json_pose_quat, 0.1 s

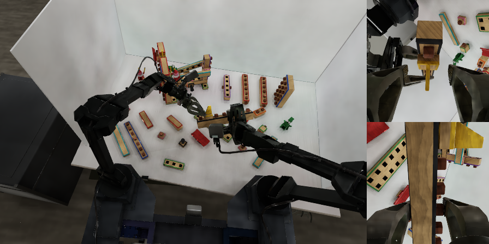R 275 -135 247, 75 11 -65, 62 20 75, 43. L 273 -16 269, -31 -83 -47, 72 12 -68, 54. Camera -197 31 996, 50 3 -87, 7 -100 1
{"right": {"position": [0.275, -0.135, 0.247], "rotation": [0.289, 0.554, 0.720, 0.301], "gripper": 0.043}, "left": {"position": [0.273, -0.016, 0.269], "rotation": [0.087, 0.427, 0.743, -0.509], "gripper": 0.054}}

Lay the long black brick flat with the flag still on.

{"right": {"position": [0.276, -0.130, 0.252], "rotation": [0.289, 0.554, 0.717, 0.311], "gripper": 0.000}, "left": {"position": [0.268, -0.027, 0.265], "rotation": [0.086, 0.427, 0.741, -0.511]}}
